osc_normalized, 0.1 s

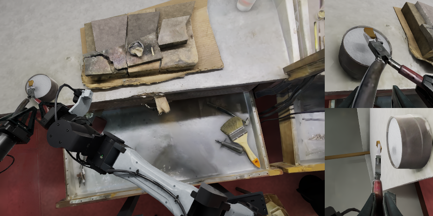R 446 308 306, 67 71 -21, -22 -7 -97, 9. L 443 366 292, 79 -33 -52, -12 -91 39, 32. Camera 296 4 804, 17 -3 -98, -18 -98 0

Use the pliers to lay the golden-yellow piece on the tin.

[0.004, -0.001, -0.001, -0.008, 0.003, 0.000, 1.00, 0.000, 0.018, -0.003, 0.004, 0.000, 0.000, 0.36]
